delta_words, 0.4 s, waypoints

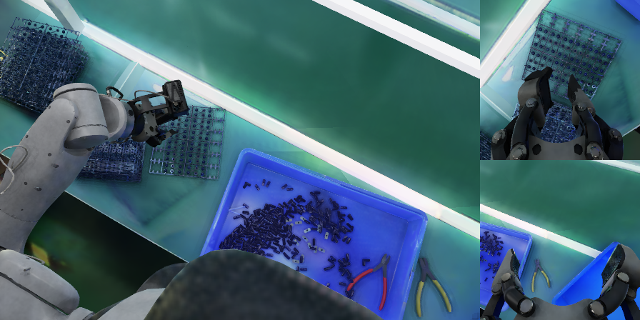R 555 678 10, 8 57 82, 99 2 -11, 121. L -160 860 303, 48 85 23, 30 9 -95, 19. Camera 977, 0 97 25, 100 0 0

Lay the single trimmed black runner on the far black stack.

L right 23 down 68 away 4 tipnear 6 cw 20 tipleft 16 close 2
